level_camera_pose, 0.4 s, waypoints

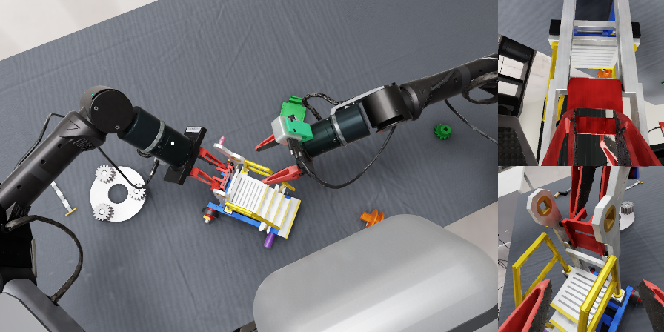R 34 684 171, -86 44 -27, -17 24 96, 65. L -62 686 151, 65 71 -26, 36 1 93, 24. Camera 923, 0 97 23, 100 0 0
R509671293414544473483524596065 L485672288565571474536501593024

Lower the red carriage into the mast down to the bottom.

R509671293414544473483524596067 L485672288565571474537500593000
